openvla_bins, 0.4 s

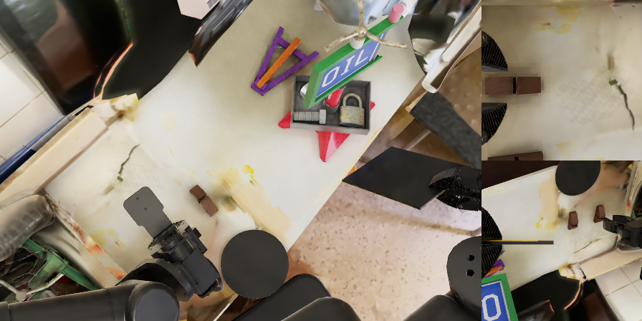R 306 39 767, -77 -10 63, -25 -86 -44, 4. L -140 149 965, -26 -2 96, 77 -60 20, 31. Camera 1040, 0 -31 -95

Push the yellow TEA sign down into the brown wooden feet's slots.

129 128 128 128 128 128 0 124 126 109 132 134 156 64
